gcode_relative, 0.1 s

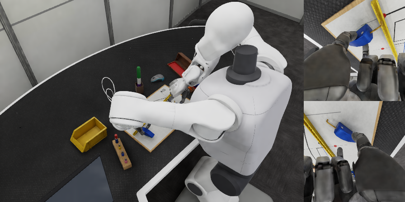R 357 -81 71, 9 -10 -99, -73 -68 0, 43, tips -56 -70 198, -52 -122 198, -28 -79 95, -8 -80 88, 11 -87 81. L 357 184 49, -6 -2 -100, 30 -96 0, 23, tips -47 83 189, -48 117 191, -26 85 90, -5 87 85, 13 92 75. Camera -201 729 1111, 47 -50 -73, -73 -68 0

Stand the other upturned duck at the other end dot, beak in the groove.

T1 G91 G1 X-0.3 Y-0.3 Z-11.4 A0.1 B0.2 C0.7 S40.7
T2 G91 G1 X0.3 Y0.2 Z-1.8 A0.0 B0.0 C0.0 S10.2
